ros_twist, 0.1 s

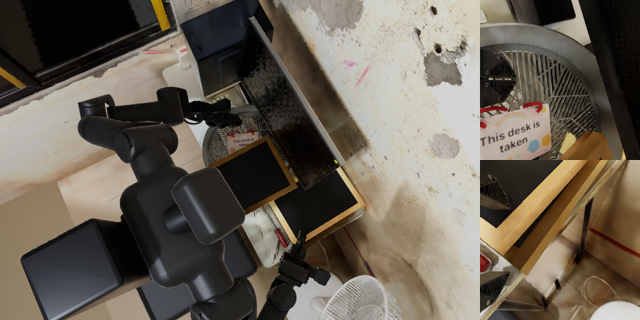R 296 -214 31, 34 25 -90, -73 -53 -43, 79. L 321 323 52, 64 -30 -70, -42 -91 0, 4. Camera 107 -108 1475, 10 20 -98, 89 -46 0

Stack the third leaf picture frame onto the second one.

right_twist: {linear: {x: -0.037, y: -0.053, z: -0.009}, angular: {x: 0.00, y: 0.00, z: 0.00}}
right_gripper: {position: 0.080}
left_twist: {linear: {x: 0.000, y: 0.000, z: 0.000}, angular: {x: 0.00, y: 0.00, z: 0.00}}
left_gripper: {position: 0.003}
